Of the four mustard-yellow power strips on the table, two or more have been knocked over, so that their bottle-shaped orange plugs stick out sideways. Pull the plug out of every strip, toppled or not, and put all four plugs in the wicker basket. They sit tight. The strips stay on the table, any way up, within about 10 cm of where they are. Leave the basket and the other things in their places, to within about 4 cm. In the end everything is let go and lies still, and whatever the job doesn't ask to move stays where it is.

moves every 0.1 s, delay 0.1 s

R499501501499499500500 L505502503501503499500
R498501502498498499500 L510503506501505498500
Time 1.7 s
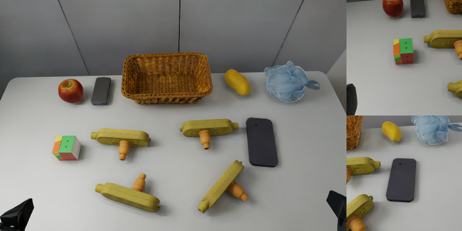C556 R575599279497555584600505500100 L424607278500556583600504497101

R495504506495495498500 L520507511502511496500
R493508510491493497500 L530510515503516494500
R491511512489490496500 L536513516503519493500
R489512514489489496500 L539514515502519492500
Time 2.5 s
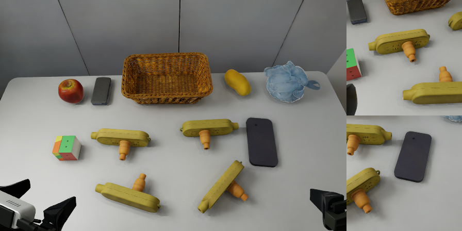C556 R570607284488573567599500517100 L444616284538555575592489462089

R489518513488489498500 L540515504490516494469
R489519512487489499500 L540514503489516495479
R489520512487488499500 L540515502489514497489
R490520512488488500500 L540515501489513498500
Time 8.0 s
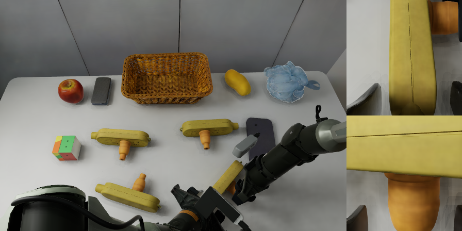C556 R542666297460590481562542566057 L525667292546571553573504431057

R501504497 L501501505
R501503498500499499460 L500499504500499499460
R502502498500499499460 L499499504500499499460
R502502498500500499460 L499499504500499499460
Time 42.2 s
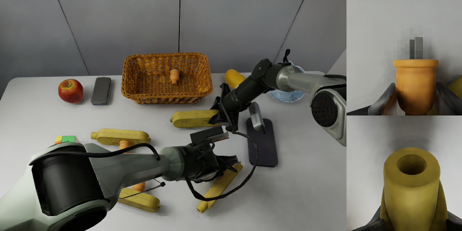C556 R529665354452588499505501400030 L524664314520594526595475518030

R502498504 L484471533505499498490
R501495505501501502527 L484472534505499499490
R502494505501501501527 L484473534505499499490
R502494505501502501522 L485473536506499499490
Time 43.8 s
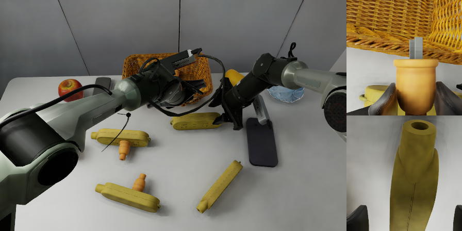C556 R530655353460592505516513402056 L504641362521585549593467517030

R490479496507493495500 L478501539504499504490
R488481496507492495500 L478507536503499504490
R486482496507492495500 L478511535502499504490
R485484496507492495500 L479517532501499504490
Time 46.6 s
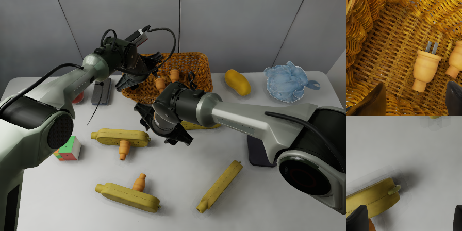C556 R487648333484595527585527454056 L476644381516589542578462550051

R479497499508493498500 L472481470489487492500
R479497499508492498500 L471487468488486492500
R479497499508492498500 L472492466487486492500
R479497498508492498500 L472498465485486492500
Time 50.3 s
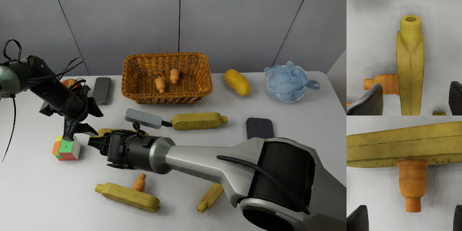C556 R465649323479587545596527492056 L444649339537593498509498600055

R501498502 L499500498
R501498502
R501498502
R501498502
R501498503
R501498502
R501498502
R501498502
R501498502
R501499502
R500498502
R499505504 L502506500
R498511506 L504513499
R496522509 L508524500
R495532511 L511533501500500499500
R495535512 L512537502
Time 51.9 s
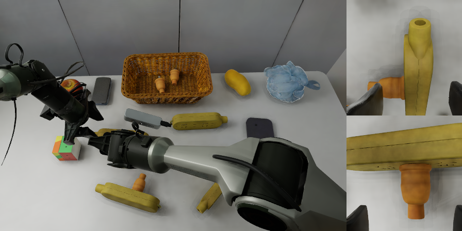C556 R464654326479587545596527492056 L445653338537593497508500600055

R495534513 L513537501
R496528511 L511532502
R496523510 L510528502
R497517507 L508521502
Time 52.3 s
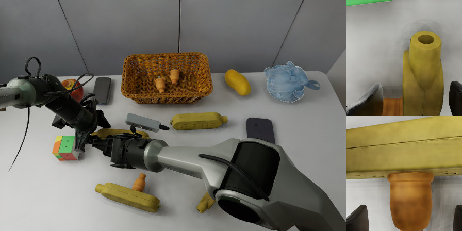C556 R463663329480587545596527492056 L448663338537593497508500600055

R497513505 L506516502
R498508503 L504511502
R498505501 L503508502
R500503501500500500460 L503506501501501501460
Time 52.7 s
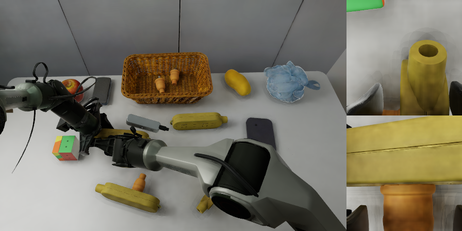C556 R462666331479587545596527492056 L449666338537593498507499600055

R500503500500500500460 L503505501501501501460
R500503500500500500460 L503505501501501501460
R500503500500500500469 L502505500501500501470
R500503500500500500469 L502505500501501501470
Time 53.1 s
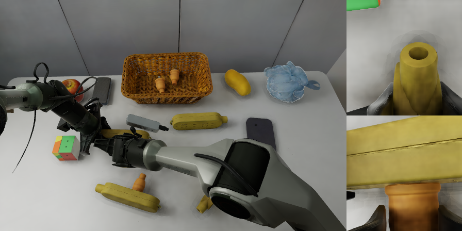C556 R462666331479587545596527491032 L449666338537593498508499600031

R500503500500499500469 L502505500500501501470
R500503500 L503505499
R501503500 L502505499
R504498492494498500490 L506497505498499501490
R507493484489497500490 L510489510495497501490
R508494475484496500490 L515487518494494501490
R508497469481496500490 L516487527495492501490
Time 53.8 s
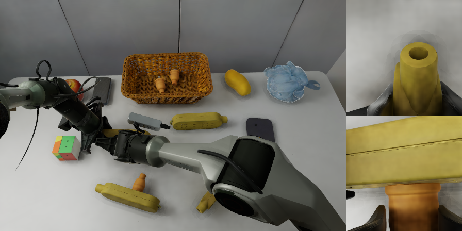C556 R464664330478590538596527491032 L451665338537593491507507599031

R501501463485495499490 L510486535502489500490
R494503458489493498490 L505484542509488500490
R489504457493493498490 L500484545513488499490
R487505455493493498490 L499482550516487499490
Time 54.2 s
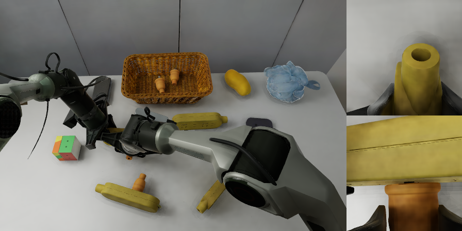C556 R467663329477593530595528488032 L453664337536592482506516598030

R485506452493493497490 L498481554518485499490
R484507449493492497490 L498480557519484499490
R484507448493492497490 L497479559520484499490
R486508455494493498490 L499480549517487498490
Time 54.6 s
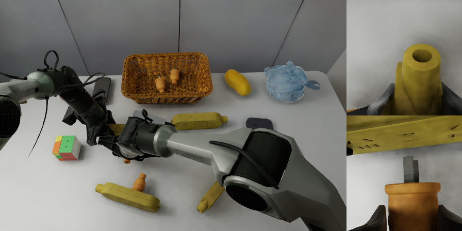C556 R463663319477594525596526491032 L452661348536593499495503600030

R496505477496497498490 L502487521507495498490
R502504489498499498490 L503494509503498499490
R502504490498499498490 L503494508503499499490
R502504490498499498490 L503494508503499499490
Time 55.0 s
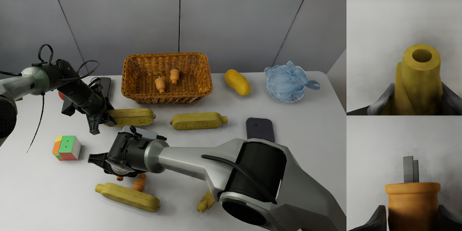C556 R462664314477595522597525493032 L452660351536593503491500600030

R501503490 L503494508503499499490
R501503491 L503494508503499499490
R501503492 L503494508503499499490
R502503493 L503494508503499499490
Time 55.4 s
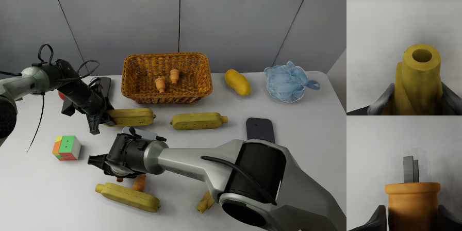C556 R462664313477595522597525494032 L452660352536593504491500600030

R502503494 L502495507
R502503494 L502496505
R502503494 L501497503
R502503494 L501498502
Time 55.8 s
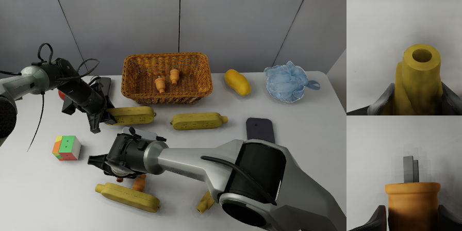C556 R462664313478595522597524494032 L452659352537593504491499600030

R502503494 L501498502
R502503494 L501498502
R501502495 L501498502
R500501497 L501498502
L501498502
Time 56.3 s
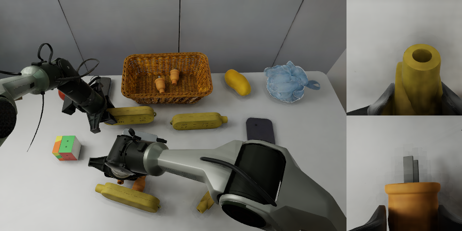C556 R462665311478595521597523494032 L452659352537593505491499600030

L501499502
hold
hold
hold
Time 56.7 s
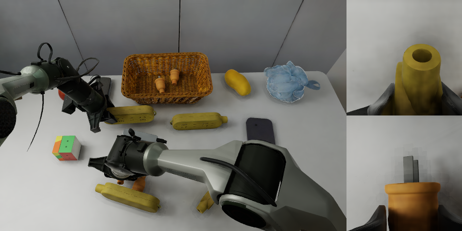C556 R462665311478595521597523494032 L452658353537593505490498600030

hold
R502496505500500501490 L499511496499502500490
R504493509 L498523491498503501490
R506485521499501504490 L497525486499505501490
R507476531499502508490 L496524481499506501490
R507471540500502510490 L498518484499505501490
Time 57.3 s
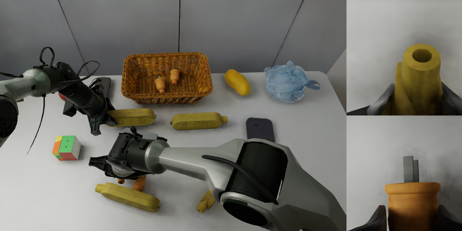C556 R464662316476595518596526493032 L452664350537593505494497600030

R505468542501501511490 L499513490498503500490
R502468543503500512490 L499508495
R500467544504500513490 L499507495
R499467544505500514490 L499507495498501501527
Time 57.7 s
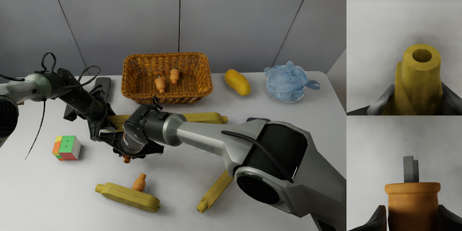C556 R466656327468593518594534492032 L452664350537593505495497600030

R500467545506500514490 L499507496499501501527
R501468546507500513490 L499507496498501501521
R501468547508500513490 L498507495
R502469548508500513490 L498505495499501500500
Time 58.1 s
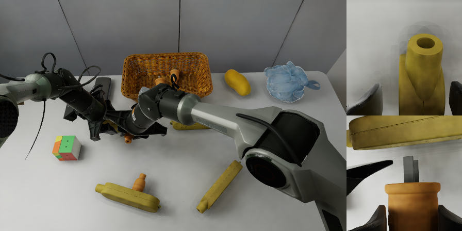C556 R466649339456588520589546494032 L452664350537593505495497600055

R503470548509500512490 L497503495
R504474549510500511490 L496498494500503500500
R505479549510501511490 L494494493501503500500
R506484549510501510490 L492489491502504499500
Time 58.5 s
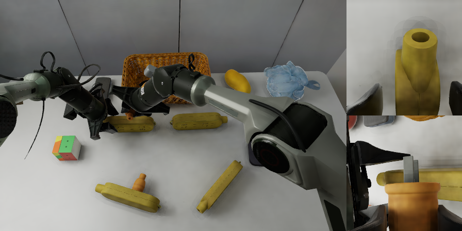C556 R467640353446580526582557499032 L452662351538592507496494600055

R507486550510501510490 L491486491502504499500
R509490550511501509490 L490484490503505499500
R510492551511501508490 L490484488503505499500
R511499550511502507490 L490485485502506499500
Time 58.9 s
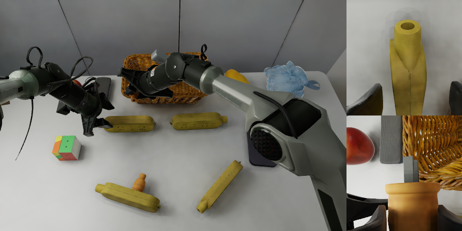C556 R469639367438571532576564504032 L449654351540591513499486599055

R513505549511502506490 L490486483501506499500
R513515543510502505490 L491488480500506499500
R513521540509502505490 L491490477500505499500
R511526533508501504490 L493494472499505499500
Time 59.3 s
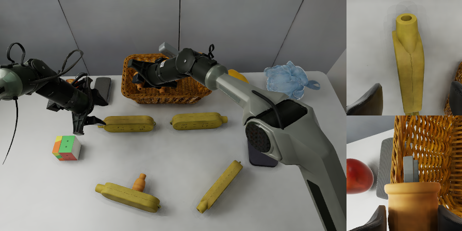C556 R472644380434565538573568510032 L447647348541590516503481598055

R509527528507500503490 L494497469497506498500
R507523523506500502490 L497502467496507498500
R506519520506501502490 L498504466495507498500
R505511516505501502490 L499506466495507498500
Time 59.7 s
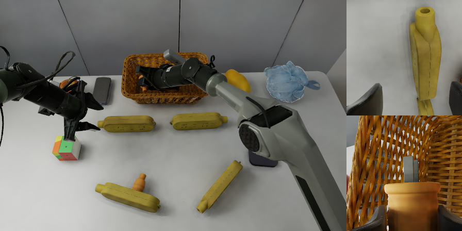C556 R473655385432562539571569514032 L446645340544589514507481598055

R504505513505502502490 L500507465495507498500
R504499511504502501517 L500508466495507498500
R504495510503502501517 L501509465495507498500
R505495509502502501514 L501509466494507498500
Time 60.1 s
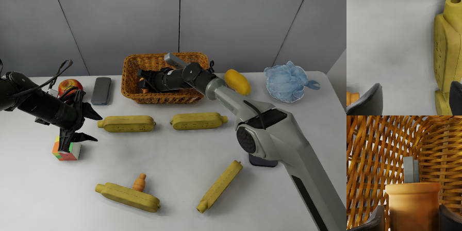C556 R473657386431560541570570516046 L446645332546588510513483598055

R505496509502502501500 L502509465494507497500
R506493507 L502509465494507497500
R507487505 L502508465494507497500
R509476500 L502508465494507496500
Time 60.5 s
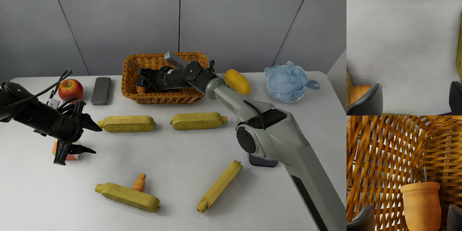C556 R474656386431560540570570515047 L447646322549587504519485597055

R510464496501502500500 L503508465494506496500
R508457491500502500500 L503508465494506496500
R507455488498502501500 L503508465494506496500
R505461480495501500500 L503508465494506496500
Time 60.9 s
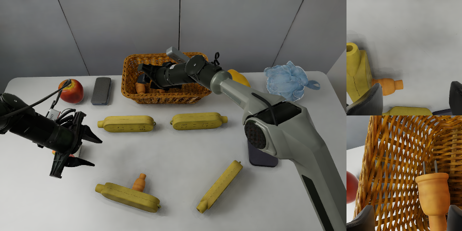C556 R476646383432561540570570513047 L448647315552585499522487597055

R502467473492500500500 L503507465494506495500
R500475466490500499505 L503507467494505495500
R500480463488500498505 L503506468494505495500
R499486461487500497506 L503505471494504496500
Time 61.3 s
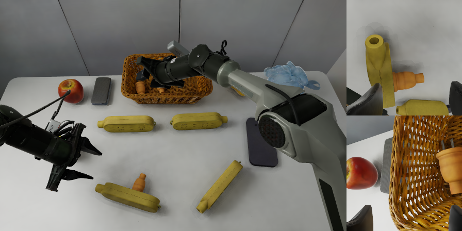C556 R476637373432566533571570506052 L448648307555583495526489596055

R500490460487500496500 L503505473494504496500
R500496460487501495500 L503505476494503497500
R500500460487501495500 L503504478495503497500
R500504460486501494500 L503503481495503497500
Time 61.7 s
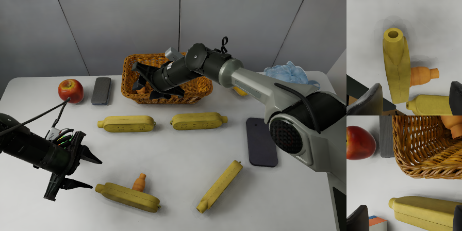C556 R476636359436574522575566495055 L449649302557582492527490596055

R500506461486501493500 L502503484496502498500
R500509462487502492500 L502503486496502498500
R500510462487502492500 L501503488496502498500
R501512462488502491500 L501503489496502498500
